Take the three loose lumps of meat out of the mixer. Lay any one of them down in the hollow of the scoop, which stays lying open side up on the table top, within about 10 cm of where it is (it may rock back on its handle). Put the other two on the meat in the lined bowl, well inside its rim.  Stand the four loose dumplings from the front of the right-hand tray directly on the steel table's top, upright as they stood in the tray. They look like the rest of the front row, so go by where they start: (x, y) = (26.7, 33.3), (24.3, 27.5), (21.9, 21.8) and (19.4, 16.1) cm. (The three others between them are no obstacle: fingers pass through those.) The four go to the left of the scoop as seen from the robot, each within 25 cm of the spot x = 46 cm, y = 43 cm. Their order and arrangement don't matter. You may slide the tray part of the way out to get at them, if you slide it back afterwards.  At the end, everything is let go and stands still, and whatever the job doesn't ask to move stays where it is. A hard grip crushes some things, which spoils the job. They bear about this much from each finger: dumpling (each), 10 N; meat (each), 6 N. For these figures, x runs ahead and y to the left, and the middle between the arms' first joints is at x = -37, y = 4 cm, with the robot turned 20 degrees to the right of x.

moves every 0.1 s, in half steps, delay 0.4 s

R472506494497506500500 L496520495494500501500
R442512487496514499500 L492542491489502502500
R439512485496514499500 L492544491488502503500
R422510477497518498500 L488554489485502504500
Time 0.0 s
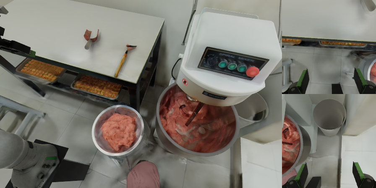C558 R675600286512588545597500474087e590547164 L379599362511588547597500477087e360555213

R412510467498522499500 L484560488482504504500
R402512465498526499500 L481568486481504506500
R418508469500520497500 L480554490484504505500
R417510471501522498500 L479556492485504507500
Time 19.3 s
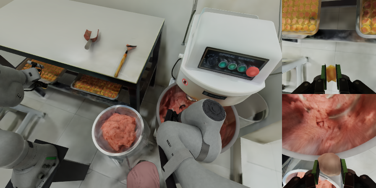C558 R536670302487598514527517405044e556545194 L341678379490588547596522481021e364534298

R443466510492510497500 L479408512506494499500
R457472511494508498500 L482420511506496499500
R453478513492508497500 L477412521506496499500
R449482515492506497500 L475408524
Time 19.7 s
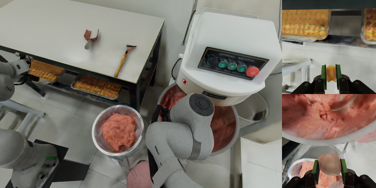C558 R526664303488598514525516405044e554548190 L337665381489586550596522484021e363530281

R438484516491506496500 L472402531
R453488517491506496500 L477416525
R450492518491506496500 L476416529500498500500
R446496520491506496500 L476414532498498499500
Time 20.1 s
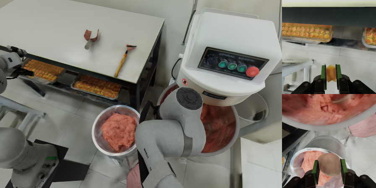C558 R516659303487598512524515404044e553549190 L335655383489585551597521486021e364529270

R433498520491504496500 L474406538497498498500
R449500519492504494500 L479420535
R447506521492504494500 L485420541498500496500
R442510522491504496500 L490420547496502495500
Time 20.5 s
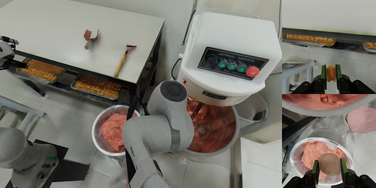C558 R506657304487599508525511404044e551550193 L332644387489585551597520487021e364530262

R432514522489504494500 L488414556496502495500
R446512522491504496500 L487428548
R448522526492504494500 L485432554496502495500
R448532526492502494500 L482438561493504492500
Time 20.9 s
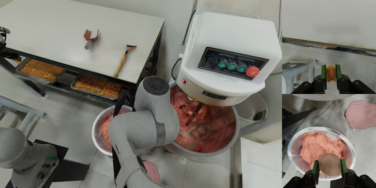C558 R496657304488599505526508404044e547552197 L328633391490587549597518487021e364530259

R439542525491502496500 L480434575492504491500
R452536524492502497500 L479450569494502495500
R457546525494504498500 L478462583491502496500
R459556525494504501500 L478470593489504494500
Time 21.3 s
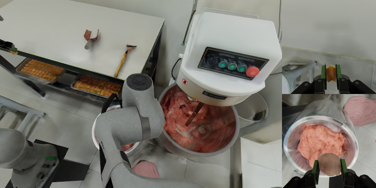C558 R487659305489599501527504404044e543555201 L328623397493588548598516486021e363530259

R455568521493504502500 L476470607486506492500
R462554522495506504500 L474478593489504494500
R468562523496506505500 L474512590490502497500
R469566525496506505500 L478546583491500498500
